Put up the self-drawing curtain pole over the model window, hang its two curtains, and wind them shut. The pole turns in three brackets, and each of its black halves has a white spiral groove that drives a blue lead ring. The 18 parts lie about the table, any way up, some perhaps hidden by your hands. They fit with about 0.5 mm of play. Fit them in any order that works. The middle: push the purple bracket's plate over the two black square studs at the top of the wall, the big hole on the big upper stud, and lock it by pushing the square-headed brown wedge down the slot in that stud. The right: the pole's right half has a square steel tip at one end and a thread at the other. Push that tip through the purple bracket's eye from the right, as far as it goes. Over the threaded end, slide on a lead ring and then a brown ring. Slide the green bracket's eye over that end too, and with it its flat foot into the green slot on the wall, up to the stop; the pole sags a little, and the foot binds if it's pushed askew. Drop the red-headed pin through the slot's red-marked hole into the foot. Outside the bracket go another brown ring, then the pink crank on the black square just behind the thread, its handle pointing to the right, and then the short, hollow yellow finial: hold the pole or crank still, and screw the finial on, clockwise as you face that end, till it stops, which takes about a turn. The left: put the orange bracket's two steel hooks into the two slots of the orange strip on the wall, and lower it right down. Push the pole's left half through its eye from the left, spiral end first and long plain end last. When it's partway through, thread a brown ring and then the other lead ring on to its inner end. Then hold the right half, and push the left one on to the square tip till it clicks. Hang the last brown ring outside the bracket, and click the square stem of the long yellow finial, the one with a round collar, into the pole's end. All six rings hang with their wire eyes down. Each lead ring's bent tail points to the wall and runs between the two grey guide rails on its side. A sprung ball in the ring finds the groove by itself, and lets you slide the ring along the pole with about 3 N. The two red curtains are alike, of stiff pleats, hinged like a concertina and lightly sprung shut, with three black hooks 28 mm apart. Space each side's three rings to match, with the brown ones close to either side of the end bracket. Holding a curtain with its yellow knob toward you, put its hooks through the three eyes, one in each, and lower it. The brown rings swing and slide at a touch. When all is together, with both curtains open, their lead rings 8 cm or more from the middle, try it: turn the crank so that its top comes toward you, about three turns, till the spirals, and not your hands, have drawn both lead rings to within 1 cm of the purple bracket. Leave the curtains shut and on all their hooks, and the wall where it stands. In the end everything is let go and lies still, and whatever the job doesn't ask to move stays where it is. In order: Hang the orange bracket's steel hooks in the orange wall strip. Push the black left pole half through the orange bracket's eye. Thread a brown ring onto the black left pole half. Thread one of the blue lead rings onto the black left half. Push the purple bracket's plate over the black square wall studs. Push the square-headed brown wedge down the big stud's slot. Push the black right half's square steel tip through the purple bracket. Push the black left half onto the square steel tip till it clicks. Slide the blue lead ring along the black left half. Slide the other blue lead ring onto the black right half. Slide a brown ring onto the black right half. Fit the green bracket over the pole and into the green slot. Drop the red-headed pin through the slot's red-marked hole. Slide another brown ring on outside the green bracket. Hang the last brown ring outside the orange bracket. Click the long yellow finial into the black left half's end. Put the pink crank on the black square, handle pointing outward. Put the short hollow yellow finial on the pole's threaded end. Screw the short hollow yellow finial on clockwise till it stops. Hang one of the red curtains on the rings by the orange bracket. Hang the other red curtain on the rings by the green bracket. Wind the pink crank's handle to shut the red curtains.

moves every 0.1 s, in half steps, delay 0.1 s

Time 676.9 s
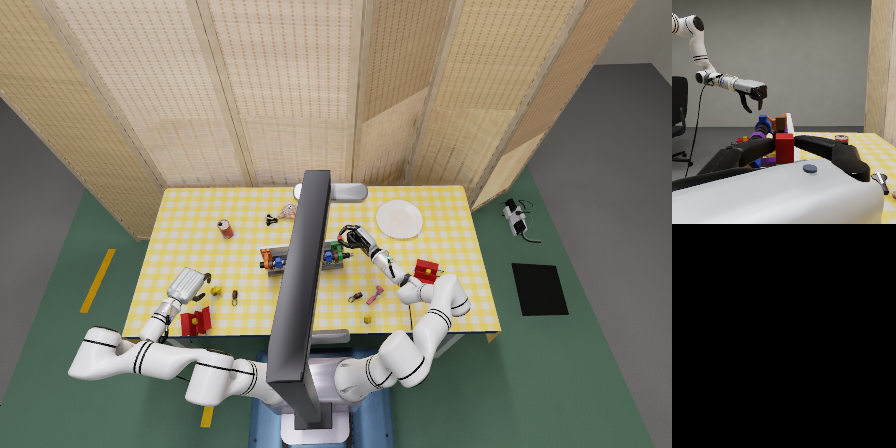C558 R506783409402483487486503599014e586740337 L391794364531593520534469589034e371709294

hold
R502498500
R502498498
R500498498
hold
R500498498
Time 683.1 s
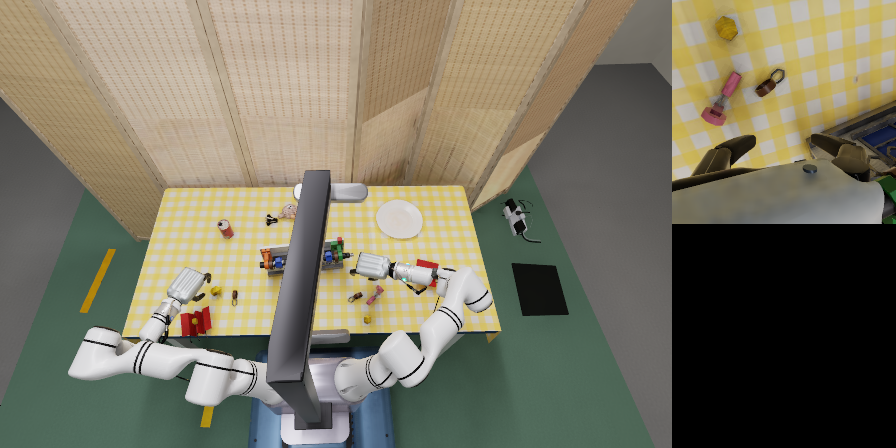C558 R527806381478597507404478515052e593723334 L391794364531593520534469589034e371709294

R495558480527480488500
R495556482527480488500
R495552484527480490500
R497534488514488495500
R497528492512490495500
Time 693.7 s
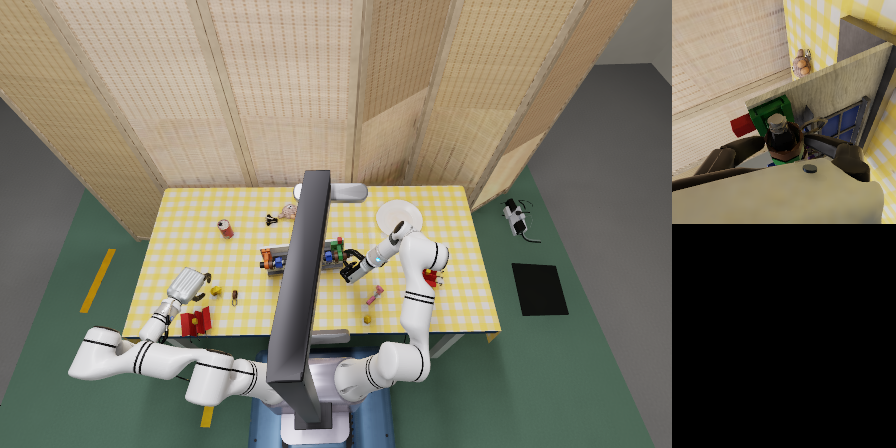C558 R512795396439526575488590459036e559695348 L391794364531593520534469589034e371709294

hold
hold
R500500502500500500521
R498500500500500500521
R500500500500500500517
R500500500500500500506
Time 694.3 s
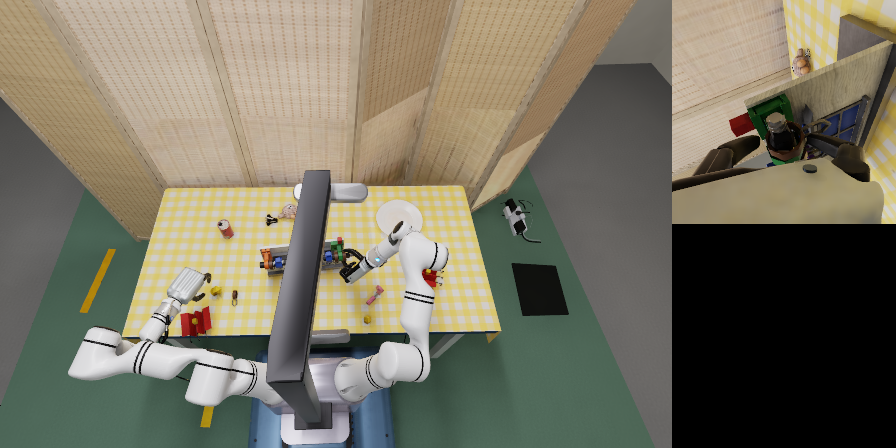C558 R511795396439526575488590459045e559695348 L391794364531593520534469589034e371709294

hold
hold
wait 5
R518492477498502502500 L506506504490496503518
R537484454496504504500 L509514509478492505518
R537486460496506502500 L510510507480492503511
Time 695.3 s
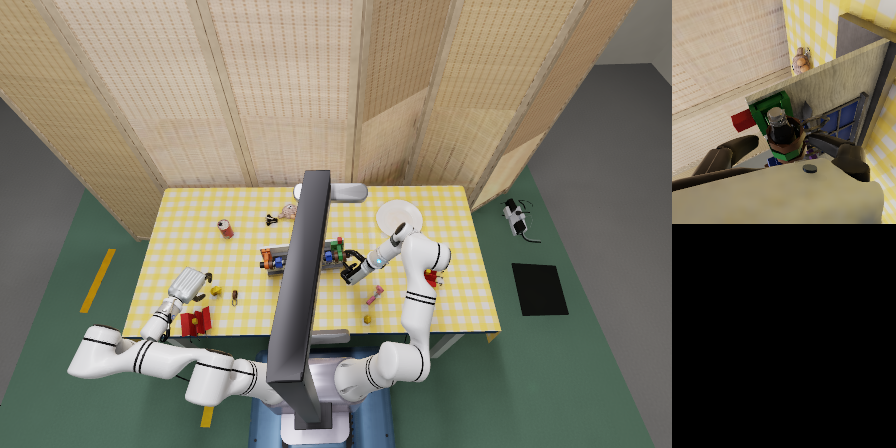C558 R513794393439526575487590458047e560694347 L392796365529594516532474591043e372707295

R523494480489514507500 L517526515476492504505
R515496491483522517500 L528544524470490504500
R513498491481524519500 L538552529470490502500
R513498493483522517500 L536556527472490500500
R508498495487516513500 L533546520478492499500
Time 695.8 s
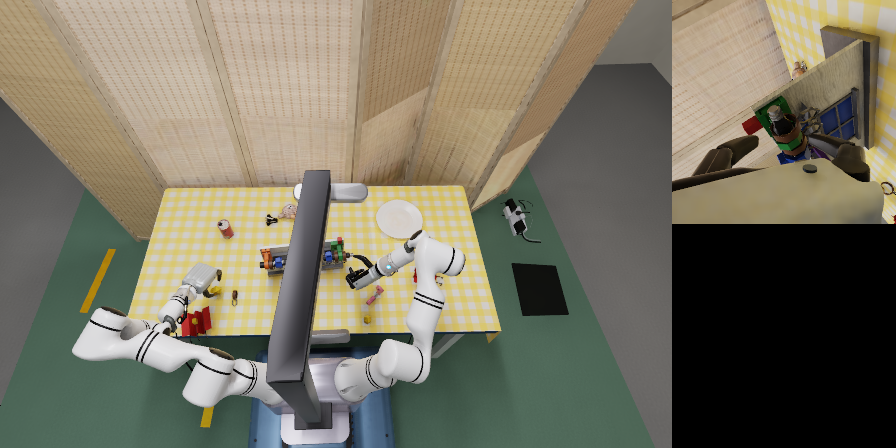C558 R519792388448530580471582451047e568693344 L397805370525597496524498597047e376702304

R510498495487516513500 L529550518478492499500
R512498495485518515500 L527560518476492500500
R513500493485516513500 L527560518478492501500
R513500493485516513500 L521564511480492499500
R515500493485518515500 L514570507478492499500
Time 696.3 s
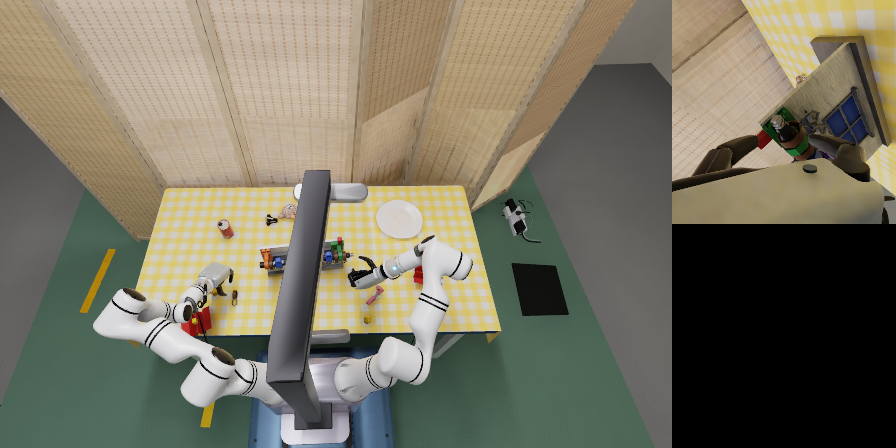C558 R522792387457534584454571447047e573696343 L403819375526594479516517597047e380707316

R517500493485516513500 L510570505478494501500
R518500493483520515500 L508540503488496501500
R525500492481524519500 L506512498
R531502490479526521500 L500500500
R531500492479526521500
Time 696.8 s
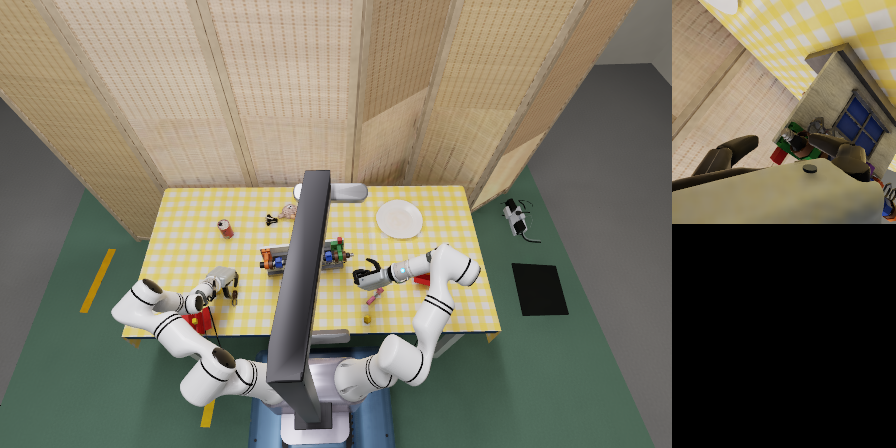C558 R528792386468542585434555448047e579701341 L404830376527592470512528595047e384713324

R531500492479524521500
R531500492479524521500
R533502492479526521500
R535500492479526521500
R537500490479526521500
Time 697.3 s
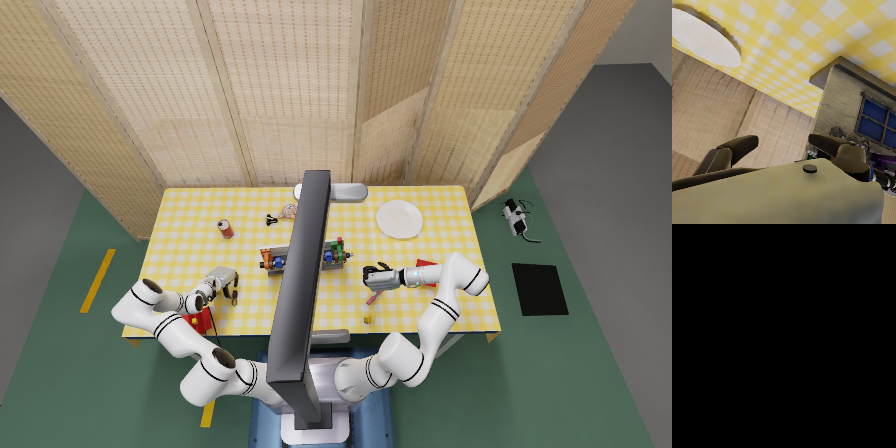C558 R537792384479554581415531457047e586707338 L404830376527592470512528595047e384713324

R537502492481526521500
R537502492479526521500
R537502492479524521500
R537500492481524521500
R537502492481526519500
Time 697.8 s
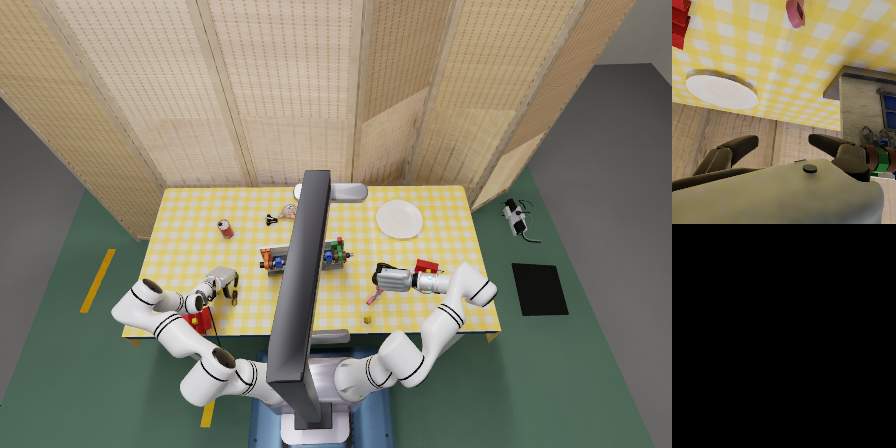C558 R547793382486567573403507475047e592713334 L404830376527592470512528595047e384713324

R536502494479526519500
R536502494479526521500
R536502494481526521500
R534502494481526521500
R534500494481526519500
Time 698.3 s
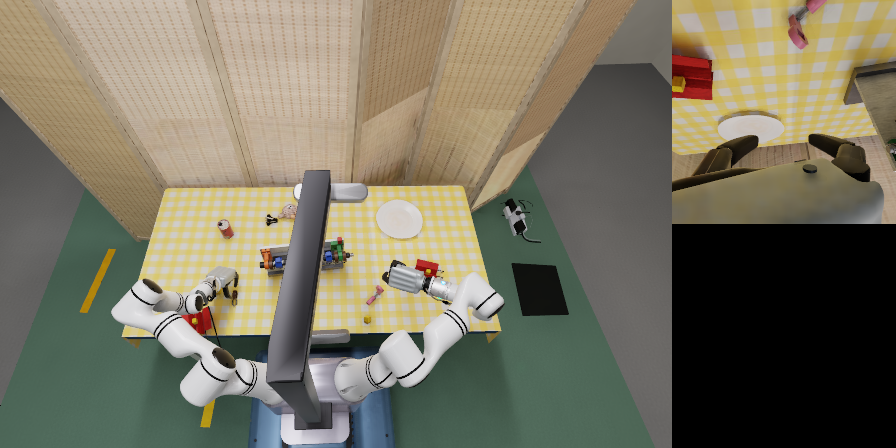C558 R557794380490578561401487500047e597718328 L404830376527592470512528595047e384713324

R534500494481526519500
R532500494479526521500
R532500496479526521500
R530500496481526519500
R530500496481526519500
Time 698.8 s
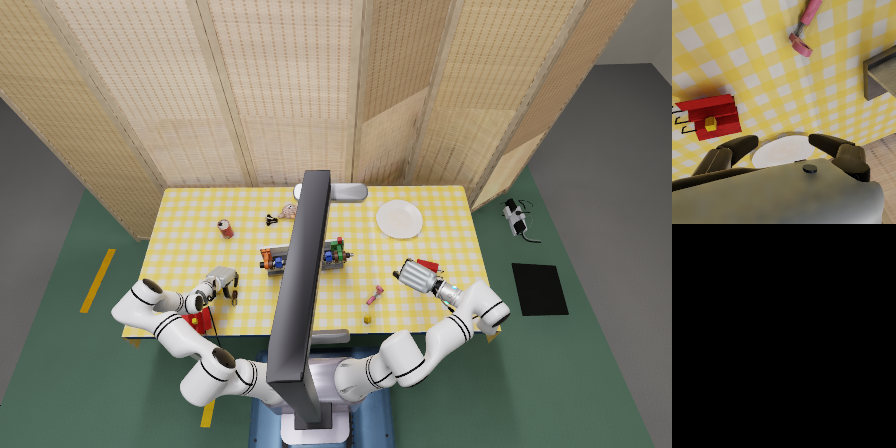C558 R565794379487587547408472527047e600720324 L404830376527592470512528595047e384713324

R528502496479526519500
R528502498479526519500
R516502499489516509500
R514502499489514509500
R514502497483518515500
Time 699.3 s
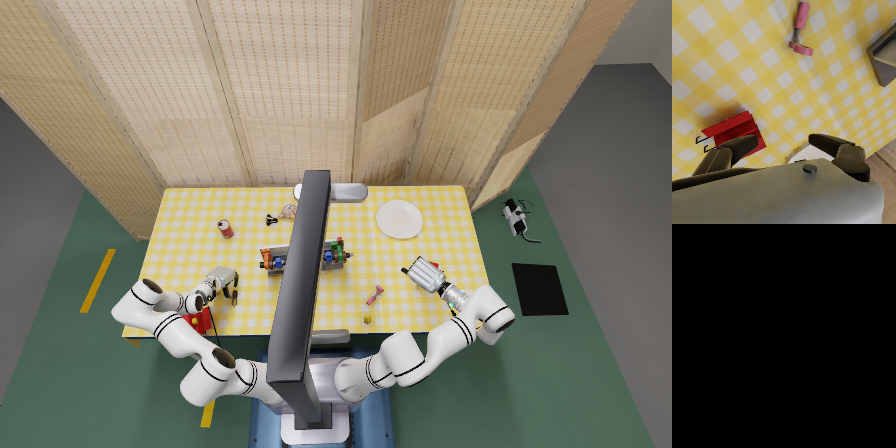C558 R571794378482591536420465549047e602719321 L404830376527592470512528595047e384713324

R516502499487516509500
R514502497487518511500
R516502497483522515500
R512502499485516511500
R510502499485516511500
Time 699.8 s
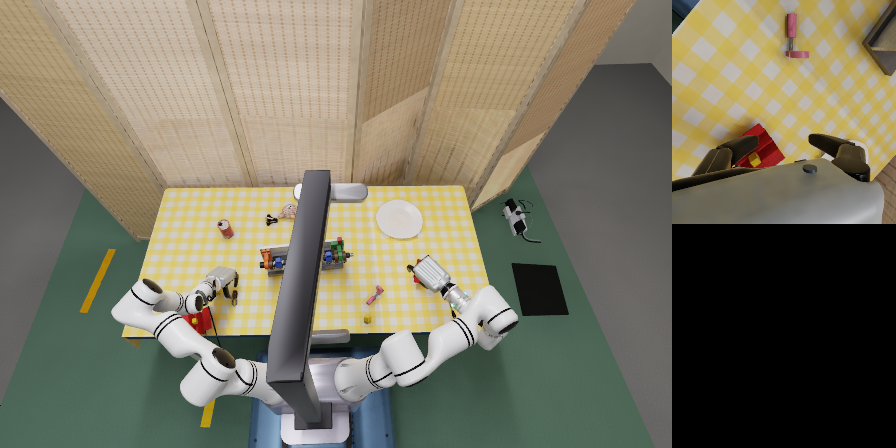C558 R574795378476593527434464566047e603716319 L404830376527592470512528595047e384713324

R510502497481522517500
R508500499479526519500
R506500498479528519500
R502500500487516511500
R502502500496504502500
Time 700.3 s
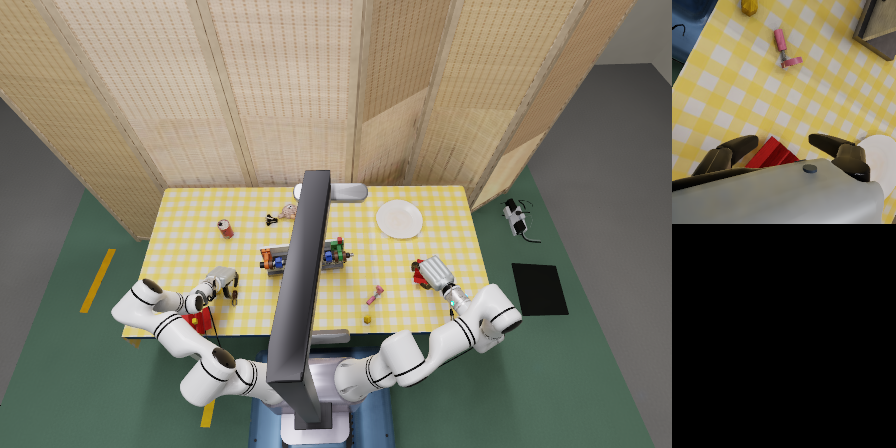C558 R576795377466592518454467582047e602712318 L404830376527592470512528595047e384713324

hold
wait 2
L500512500
L500522500
L502526496
L502516496
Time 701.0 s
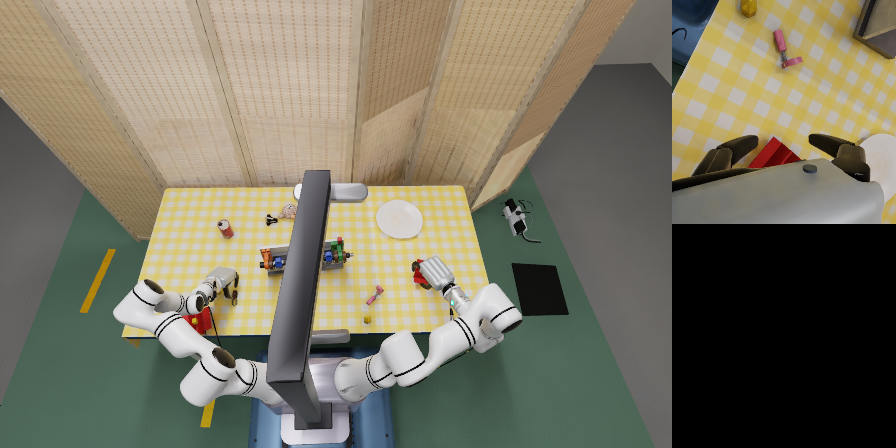C558 R576795377466593517454468583047e602711318 L404832376526592470512528595047e384715325

L502512498
L500514500
L500516498
L502510498
L502510498
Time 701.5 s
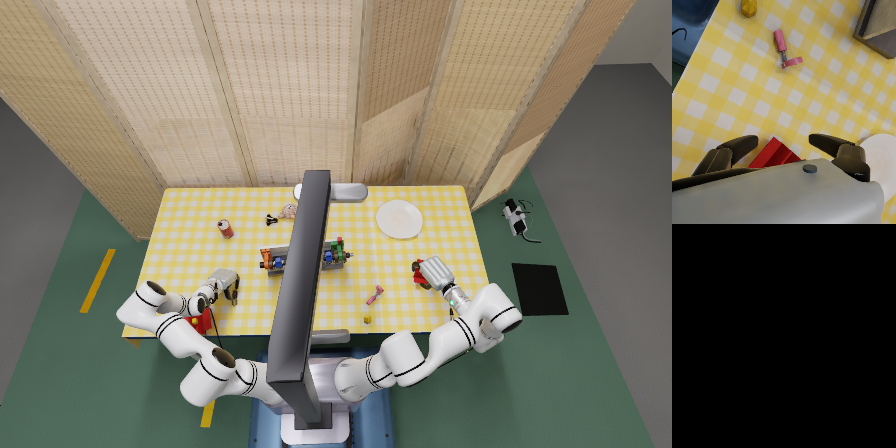C558 R576795377466593517454468583047e602711318 L404835376526592470512528595047e384719325

L500512500
L502510498
L502506498
L502502498500500498460
L500502498500500498460
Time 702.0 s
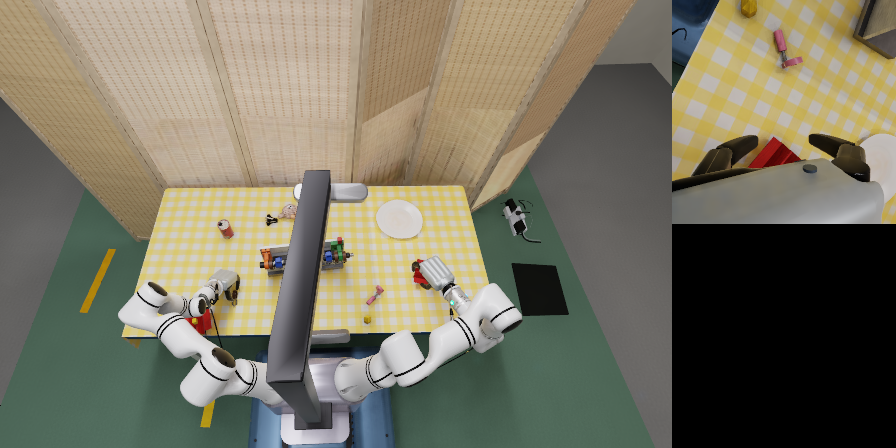C558 R576795377466593517454468583047e602711318 L404837376527592470512528595040e384720325

L500502498500500500471
L500502500500500500471
L502502498500500500471
hold
hold
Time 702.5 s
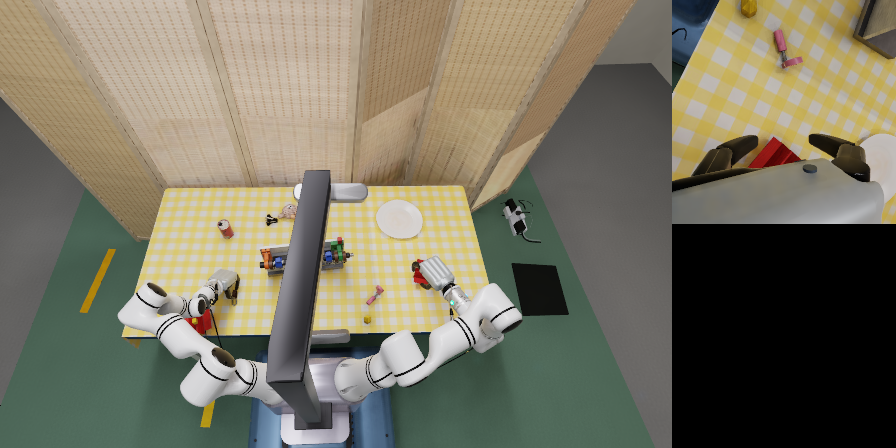C558 R576795377466593517454468583047e602711318 L404837376527592470512527595033e384720325

hold
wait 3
L502460498506500498490
L502420498514500499490
L493406510530496500490
L495414514538494499490
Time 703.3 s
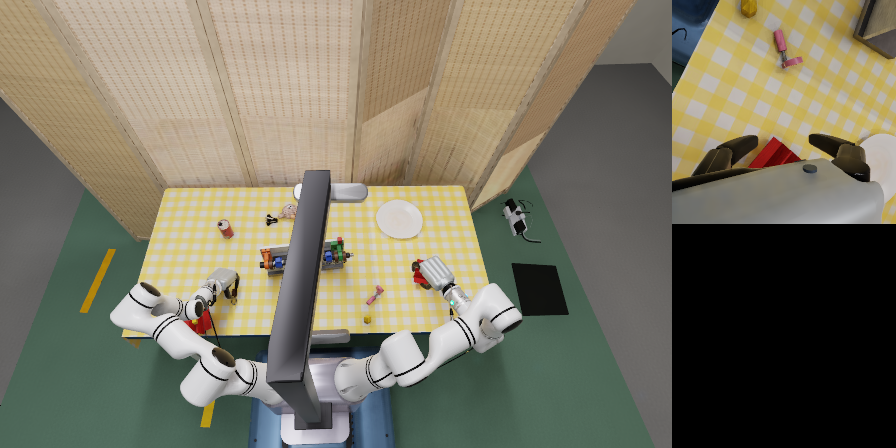C558 R576795377466593517454468583047e602711318 L405828375527593476513521597033e382715322

L501426510540494499490
L505430514542496501490
L511438513540494501490
L513442513540494499490
L519446515540494499490
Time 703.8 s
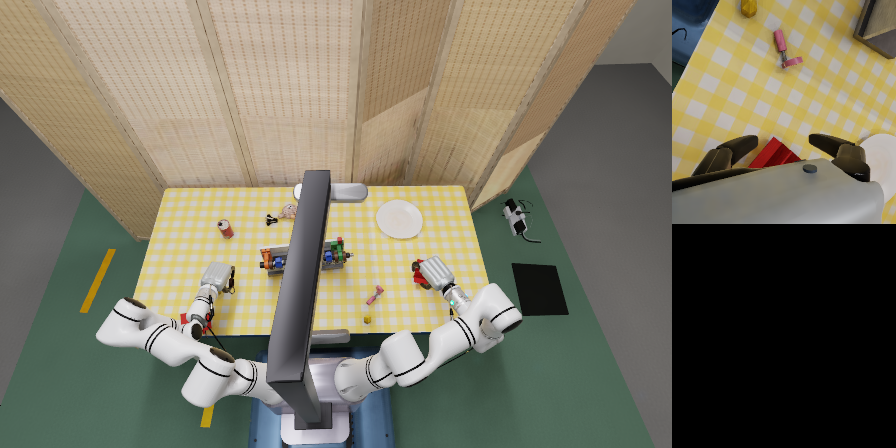C558 R576795377466593517454468583047e602711318 L407811378527596511509486599033e377718313

L519452515540494501490
L527456516538494499490
L527460516540492501490
L533464516540492501490
L539470515538494501490
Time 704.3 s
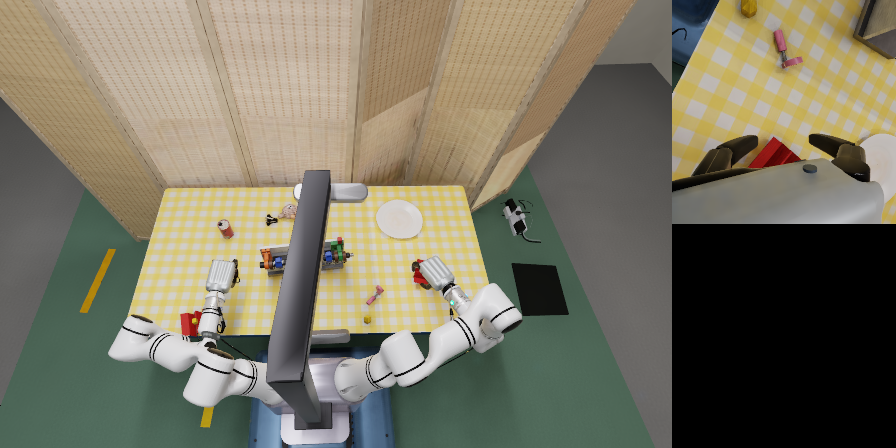C558 R576795377466593517454468583047e602711318 L414799381524586544506453588033e376736308

L543474515538494503490
L541480513534494502490
L534486508524494500490
L526492508518496501490
L522494505516496501490
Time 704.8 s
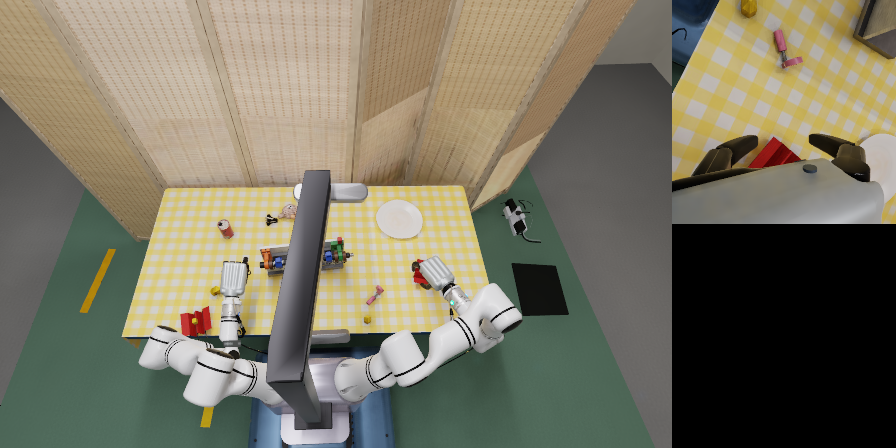C558 R576795377466593517454468583047e602711318 L424795384520572567504431573033e385755308

L520494505514496501490
L518494505512498501490
L514494505510498503490
L510494505508498503490
L510494505508498501490
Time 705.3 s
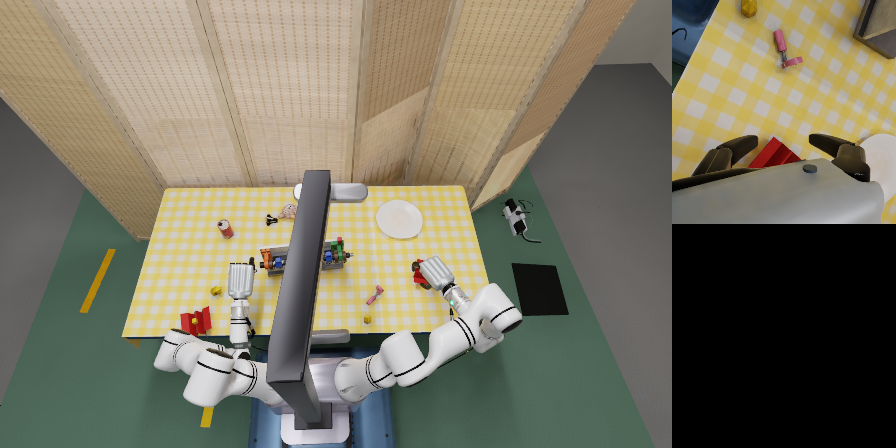C558 R576795377466593517454468583047e602711318 L429794385518565574503425566033e391763308

L510494505510498501490
L508494505508498501490
L502494502
L498494502
L496496502
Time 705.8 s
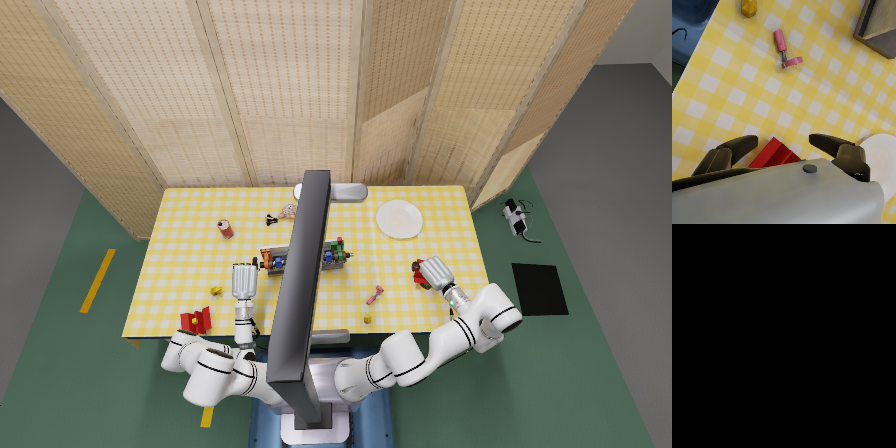C558 R576795377466593517454468583048e602711318 L431794385517562576503422563033e394765308

L496496502
L496496502
L496496502
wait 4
L506500500
L512500499
L514500497
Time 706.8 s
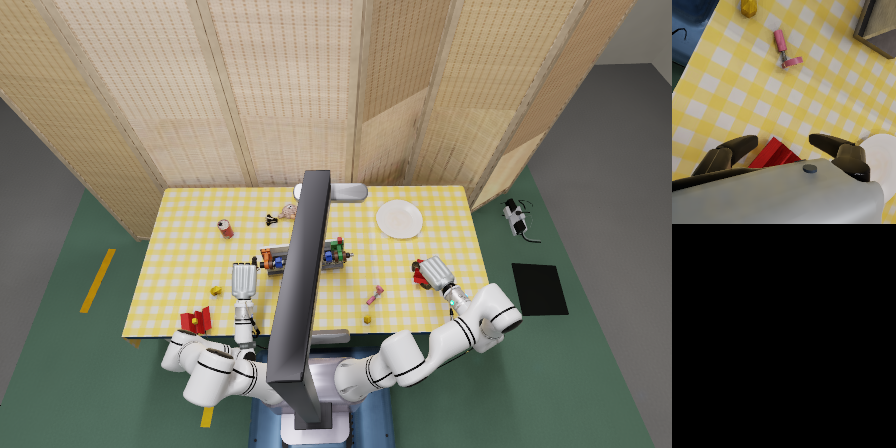C558 R576795377466593517454468583048e602711318 L431793386516562577503422562033e394766308

L508500499
L504500498
hold
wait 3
L510502501
L516502501
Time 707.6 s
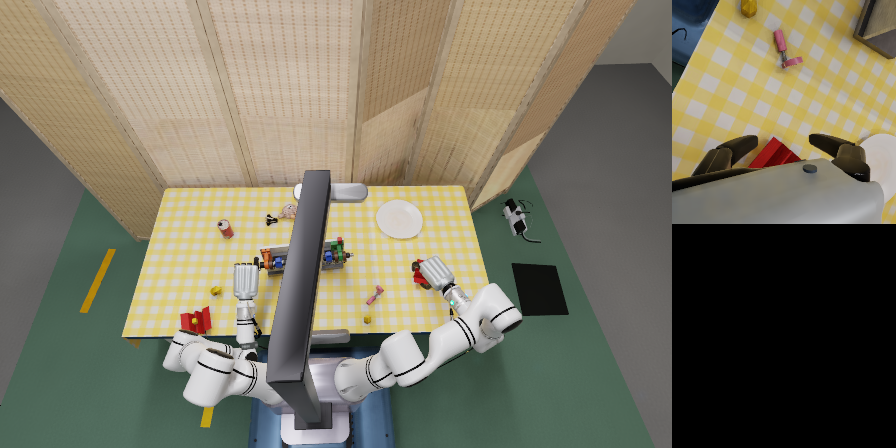C558 R576795377466593517454468583048e602711318 L433793385516562577503422562033e395766309

L514500503
L510500503
L512500503
L514500503
L512502503
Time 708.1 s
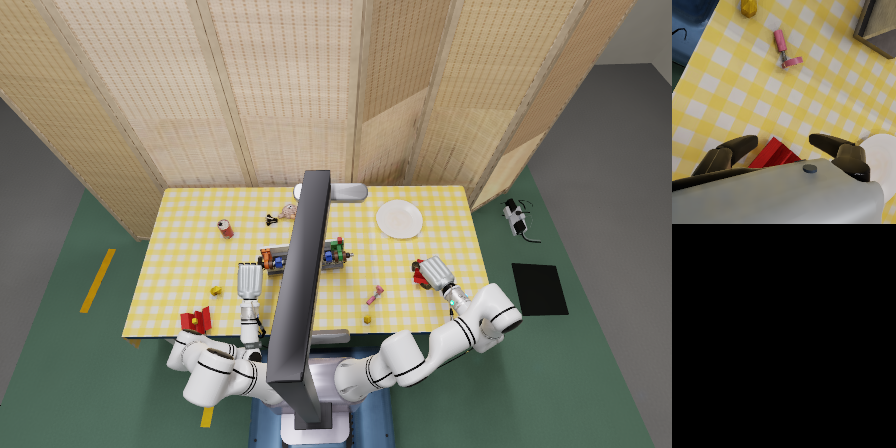C558 R576795377466593517454468583048e602711318 L436793386516561577503421562033e397767309

L510504503
L506504500e503506492
Le501504490
hold
hold
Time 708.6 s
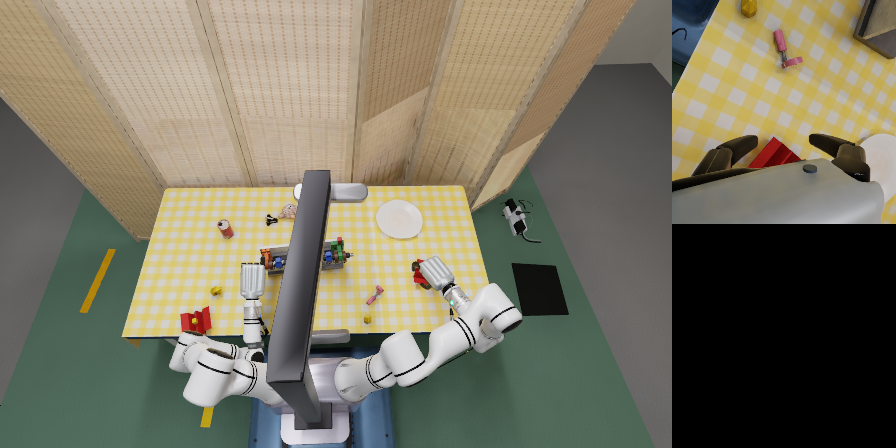C558 R576795377466593517454468583048e602711318 L438793386517561577503422562033e398768309

hold
L498502502500498500520
L498500502500500500520
L500500500500500500516
L500500500500500500506
hold
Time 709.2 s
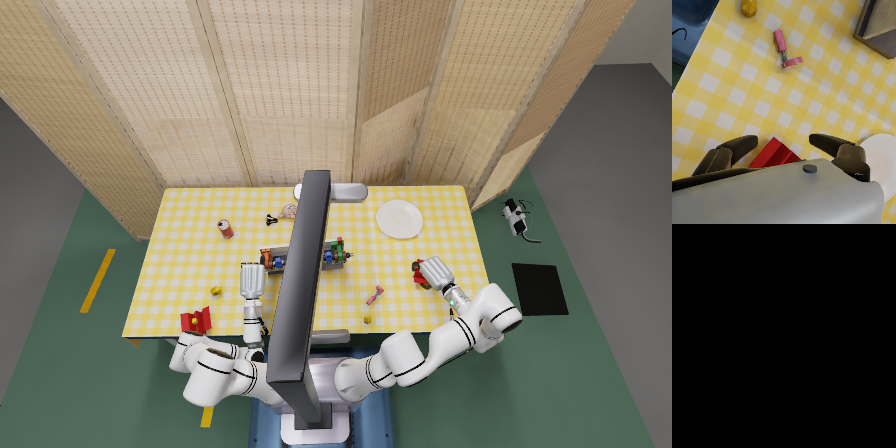C558 R576795377466593517454468583048e602711318 L438793386516561577503421562042e398768308

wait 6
L488474465
L477450428
L452468441492492503496
L436502468482486507500
L451512485486490505500e469484462
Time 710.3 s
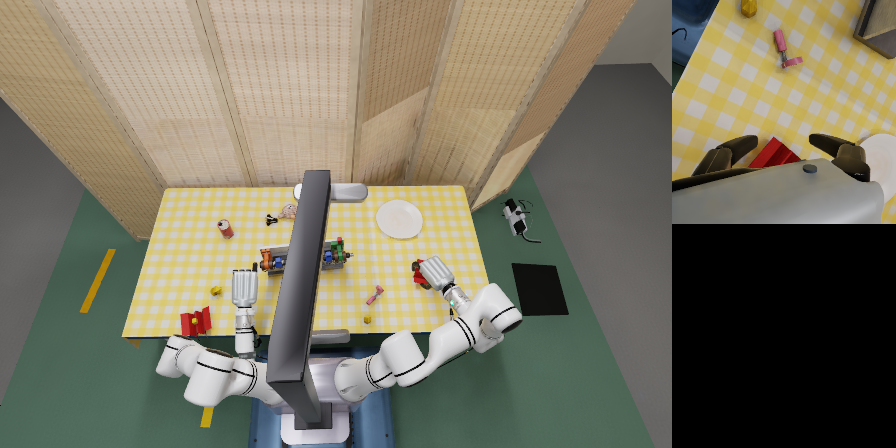C558 R576795377466593517454468583048e602711318 L432788376513565575502424565042e391765304

L453518491485490507500e472486462
L442526494479486509500
L442526496480484507500
L444528500481486509500
L440534502481488511500
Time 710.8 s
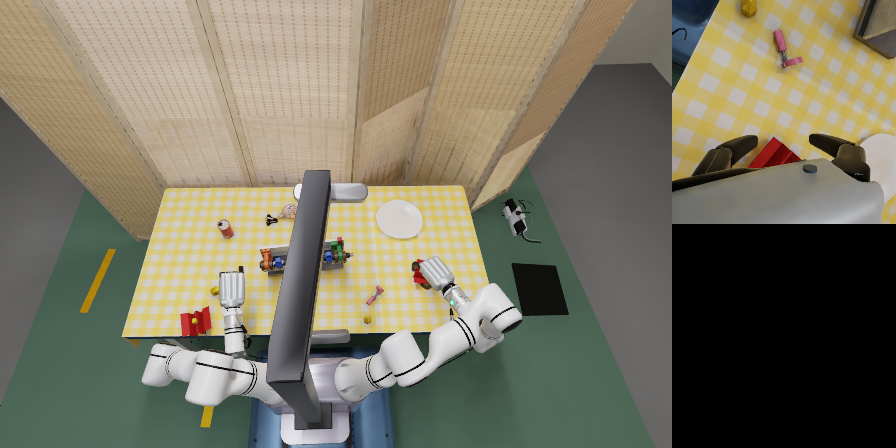C558 R576795377466593517454468583048e602711318 L418794374500577564499436577042e385760298

L436536502479488511500
L438536504479486511500
L439538506479486513500
L447536506481490513500
L449538511479490515500
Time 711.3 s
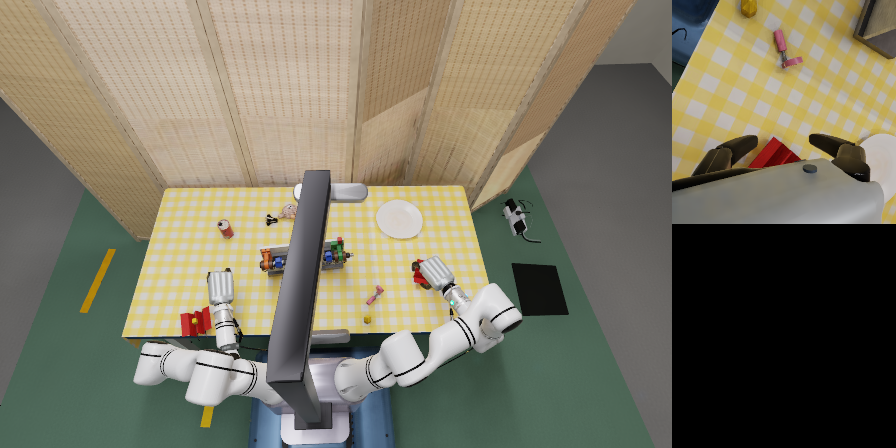C558 R576795377466593517454468583048e602711318 L403804374486587548495451587042e381755298

L447542512477490518500
L461530509483492513500
L465530510481492515500
L463538514475492520500
L477524510485496513500
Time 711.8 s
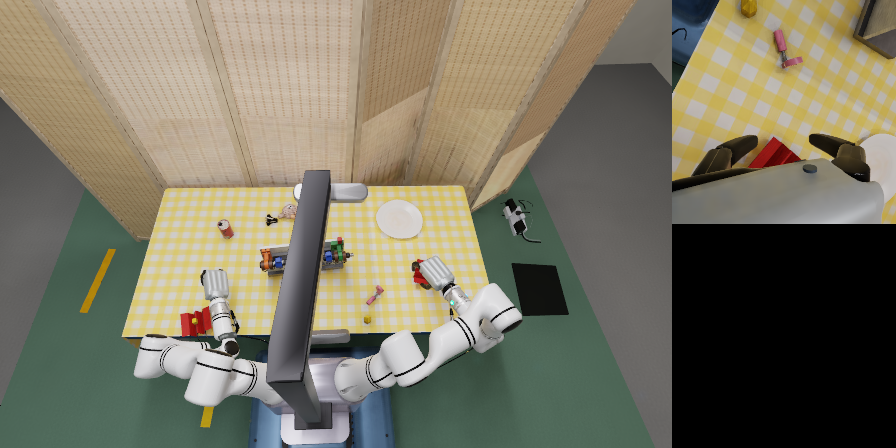C558 R576795377466593517454468583048e602711318 L392814376469591528493469595042e381753303

L487522511485496513500
L485530511477496520500
L493520510485498513500
L497518508485498513500
L496524506481498519500
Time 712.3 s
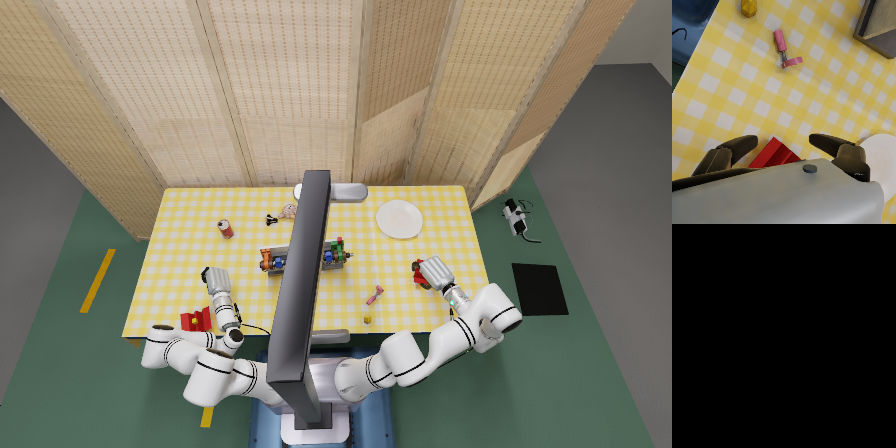C558 R576795377466593517454468583048e602711318 L388821378455589512493483598042e384753309

L501520508485498513500
L502516506489500509500
L500514506491500507500
L500514504491500507500
L502514502491500507500
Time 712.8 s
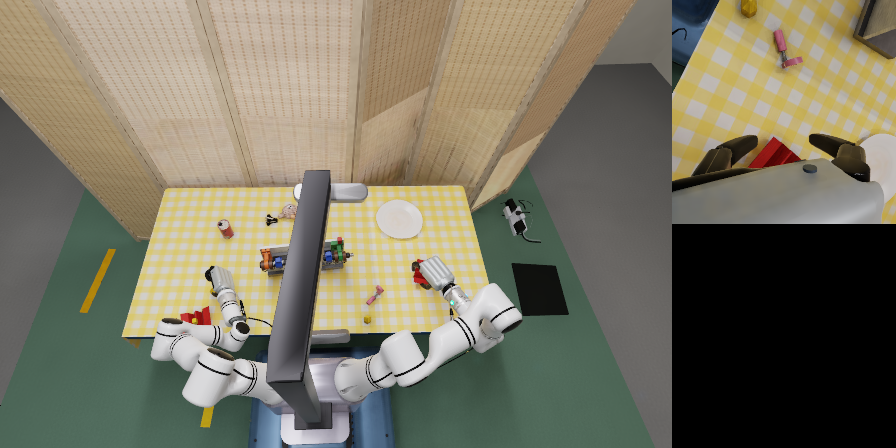C558 R576795377466593517454468583048e602711318 L387825379445584501494495600042e388755314

L504514502491500507500
L502514504491500507500
L502506504496500504500
hold
hold
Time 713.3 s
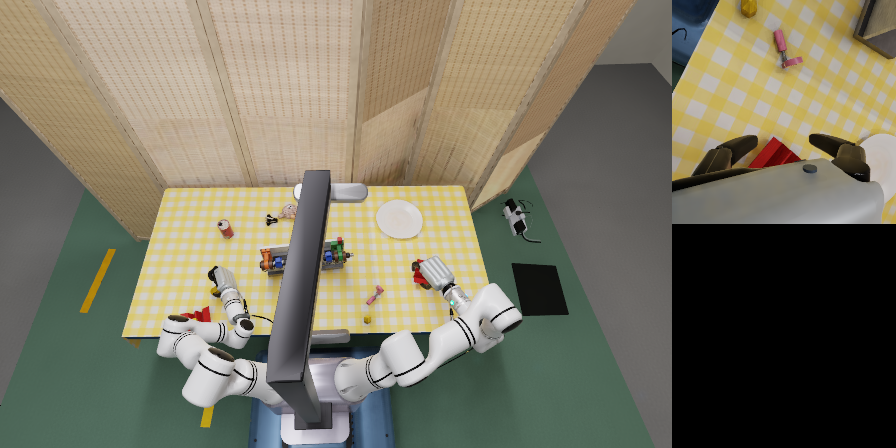C558 R576795377466593517454468583048e602711318 L387828379441581496494501600042e391757316

hold
L500512502
L500522502
L502522500
L500512500
L500512498
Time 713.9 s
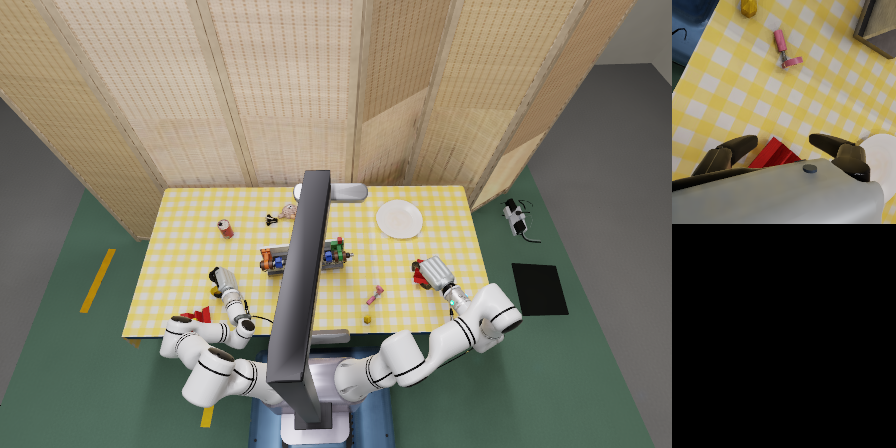C558 R576795377466593517454468583048e602711318 L387831379441581496494500600042e392758316

L498514500
L500516498
L500508500
L500510498
L500512500
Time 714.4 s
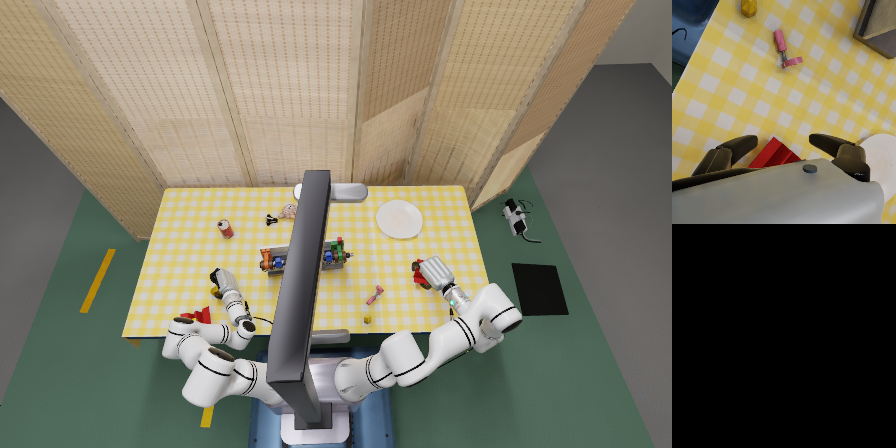C558 R576795377466593517454468583048e602711318 L387834379441581496494500600042e394760315

L500510498
L500504500
L500502500500500500460
L500502500500500500460
L500502500500500500480
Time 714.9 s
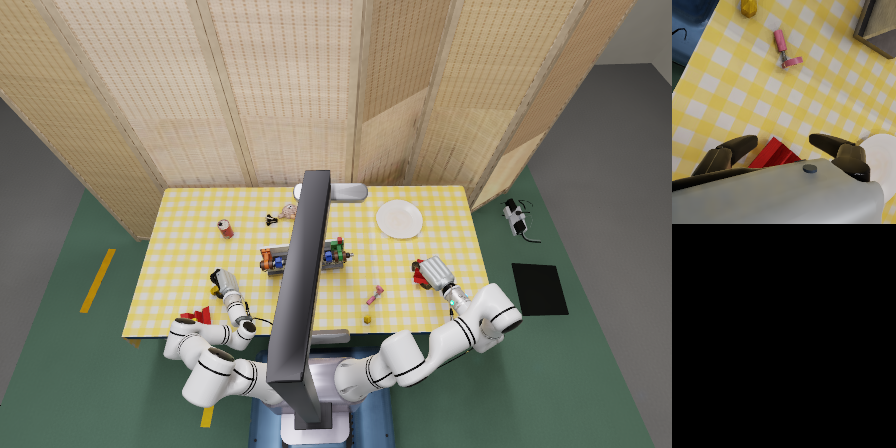C558 R576795377466593517454468583048e602711318 L387835379441581496494500600024e394761315

L500500500500500500479
L500500500498500500479
hold
hold
hold
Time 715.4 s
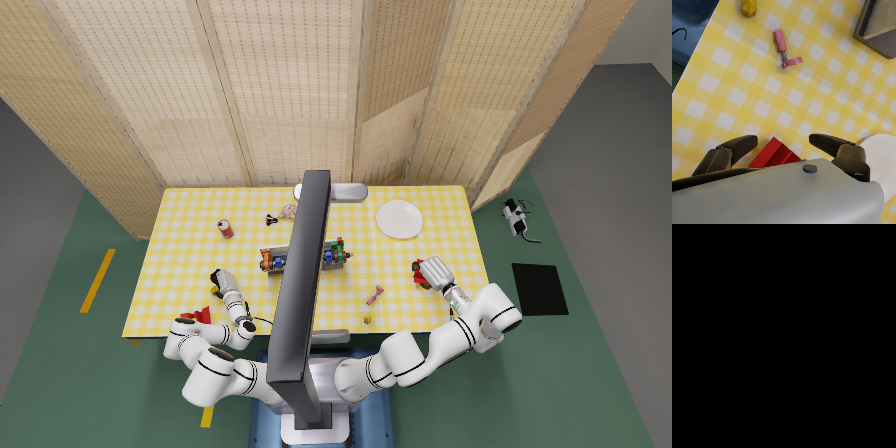C558 R576795377466593517454468583048e602711318 L387835379441581496494501600025e393760315

hold
L502466498502502494490
L502432498507504490490
L498434502513506481490
L502456500514508471490
L506468494512510469490
L510470495512512471490
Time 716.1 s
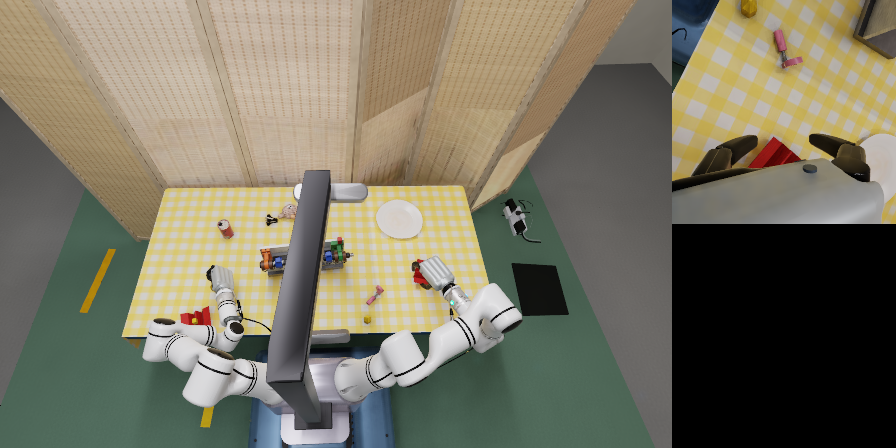C558 R576795377466593517454468583048e602711318 L390824379458590505499493600025e384750311

L514474495510512471490
L516476495510510469490
L518476495508510468490
L518476493506510468490
L520476495506508466490
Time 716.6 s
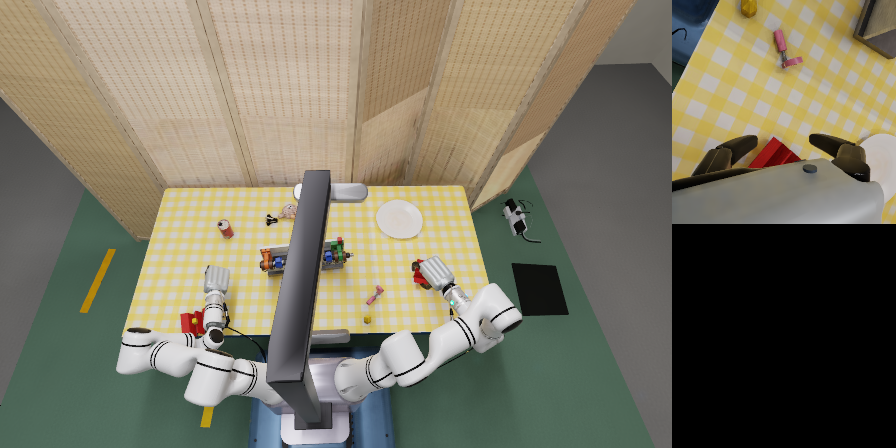C558 R576795377466593517454468583048e602711318 L396818378489598517504484599025e375740302

L520478497506508468490
L522478497504508468490
L522480497504508468490
L520480499504508468490
L520482499502506468490
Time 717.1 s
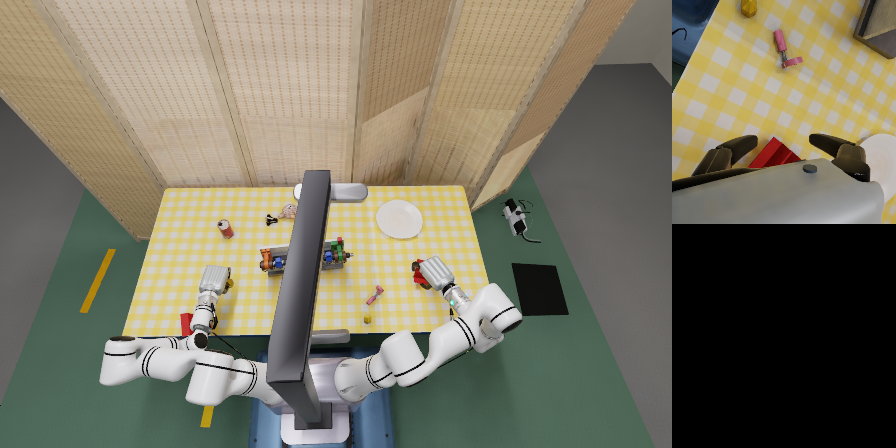C558 R576795377466593517454468583048e602711318 L404813377525595521503478597025e371732295

L518482499500506470490
L518484499500506468490
L516484501500504468490
L516486503500502468490
L516484503500502468490
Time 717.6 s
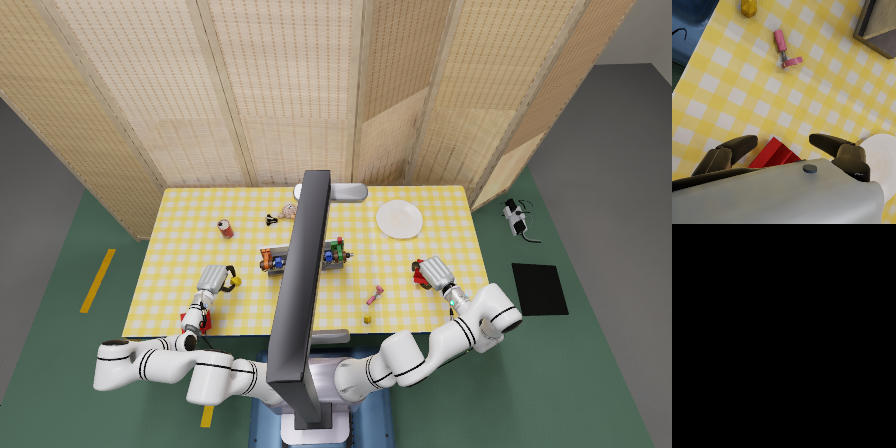C558 R576795377466593517454468583048e602711318 L411808377556581519499478597025e370729292

L516486503498504468490
L516486503498504468490
L516488505498502470490
L516488505498502468490
L514488505496502466490
